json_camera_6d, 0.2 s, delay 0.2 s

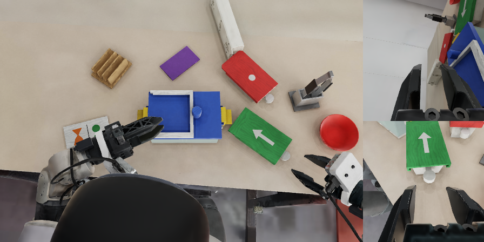R 258 94 632, -60 -34 73, 67 -71 22, 40. L -45 7 560, 90 -39 16, 5 48 88, 24. Camera 682, 0 -30 -95
{"right": {"position": [0.258, 0.094, 0.632], "rotation": [-0.436, -0.621, -0.651, 0.672, -0.706, 0.223], "gripper": 0.040}, "left": {"position": [-0.045, 0.007, 0.560], "rotation": [0.424, 0.786, -0.451, 0.048, 0.477, 0.877], "gripper": 0.024}}

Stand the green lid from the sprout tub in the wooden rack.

{"right": {"position": [0.259, 0.094, 0.632], "rotation": [-0.433, -0.622, -0.652, 0.674, -0.704, 0.223], "gripper": 0.040}, "left": {"position": [-0.028, 0.013, 0.556], "rotation": [0.383, 0.856, -0.347, 0.021, 0.367, 0.930], "gripper": 0.024}}
